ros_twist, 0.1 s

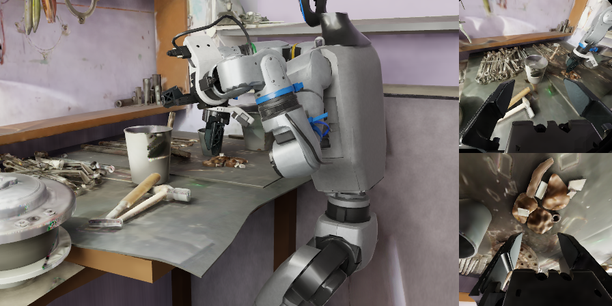R 299 5 42, 11 12 -99, -71 70 1, 59. L 166 269 191, 88 -39 -27, -39 -92 7, 82. Camera -367 951 272, 53 -82 -21, -84 -54 -1

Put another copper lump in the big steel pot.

right_twist: {linear: {x: 0.002, y: -0.006, z: 0.000}, angular: {x: 0.00, y: 0.00, z: 0.00}}
right_gripper: {position: 0.060}
left_twist: {linear: {x: 0.000, y: 0.000, z: 0.000}, angular: {x: 0.00, y: 0.00, z: 0.00}}
left_gripper: {position: 0.082}
